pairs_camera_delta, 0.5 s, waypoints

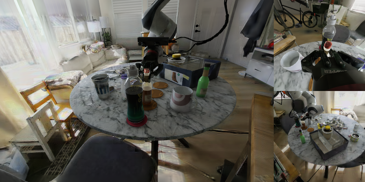R 43 -53 539, -21 84 -50, -96 -9 25, 25. Camera 352, -5 -88 -47

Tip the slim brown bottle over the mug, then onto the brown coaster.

position x=+2 y=+3 z=-2 rotation rx=+0.1 ry=+0.1 rz=+0.0 grip=-24
